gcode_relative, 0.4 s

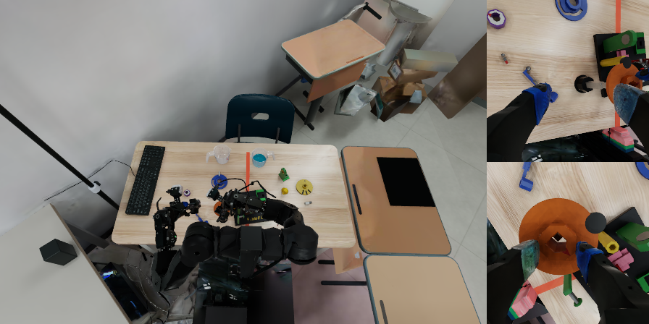R 221 117 160, 15 30 -94, 90 -44 0, 32. L 221 242 211, 57 -34 -75, -1 -91 41, 55. Camera -172 31 1268, 50 0 -87, 3 -100 2

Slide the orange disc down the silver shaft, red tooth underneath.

T1 G91 G1 X-0.4 Y0.3 Z-8.6 A0.0 B0.0 C0.0 S0.5
T2 G91 G1 X0.0 Y0.0 Z0.0 A0.0 B0.0 C0.0 S55.8
